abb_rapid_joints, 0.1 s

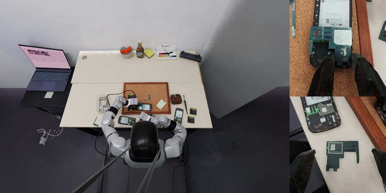R joints -43 -32 40 -32 67 75 -17, 217 23 45, 27 59 -76, 90 -43 -1, 77. L joints -64 43 -59 36 -27 6 -68, 323 75 37, -4 -65 -75, -100 2 3, 23. Camera -46 -2 1002, 44 1 -90, 1 -100 -1
T_ROB_R: MoveAbsJ [-43.1,-32.2,40.3,-32.5,67.3,75.0,-17.4], vmax, fine, tool0;
T_ROB_R: g_MoveTo 77.4;
T_ROB_L: MoveAbsJ [-63.8,43.0,-59.2,35.8,-26.7,5.6,-68.0], vmax, fine, tool0;
T_ROB_L: g_MoveTo 22.6;

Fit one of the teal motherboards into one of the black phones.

T_ROB_R: g_MoveTo 78.7;
T_ROB_L: MoveAbsJ [-63.0,42.7,-59.3,36.3,-26.6,5.1,-67.5], vmax, fine, tool0;
T_ROB_L: g_MoveTo 18.0;
